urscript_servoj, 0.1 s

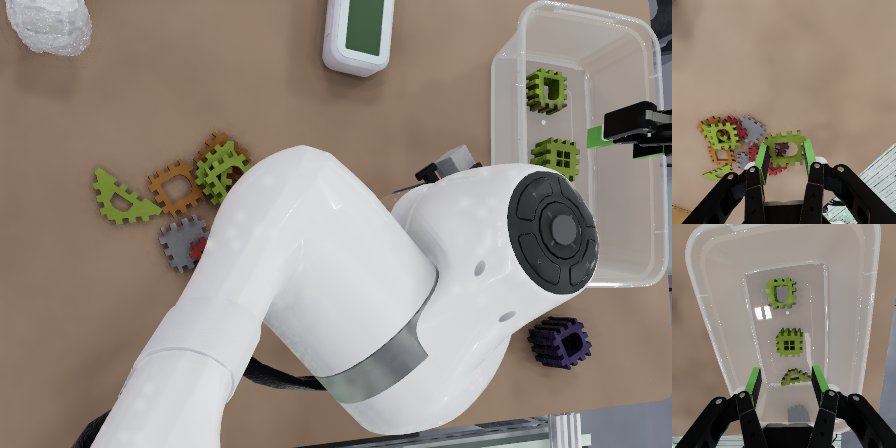R joints 127 -15 -121 -112 -11 121 20, 593 -365 135, 1 6 -100, -12 -99 -6, 67. L joints -26 20 -19 -103 8 122 7, 468 -22 85, -1 2 -100, -80 -59 0, 47. Camera 446 214 721, 8 -36 -93, -2 -93 36
servoj([2.2243, -0.2630, -2.1152, -1.9556, -0.1851, 2.1197, 0.3467]) # right
rq_move(60) # right
servoj([-0.4532, 0.3547, -0.3241, -1.7970, 0.1437, 2.1243, 0.1298]) # left
rq_move(119) # left

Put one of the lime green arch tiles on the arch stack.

servoj([2.0909, -0.1760, -2.0146, -1.9173, 0.0296, 2.0280, 0.2423]) # right
rq_move(62) # right
servoj([-0.4014, 0.3177, -0.3519, -1.7966, 0.0303, 2.1722, 0.2251]) # left
rq_move(236) # left
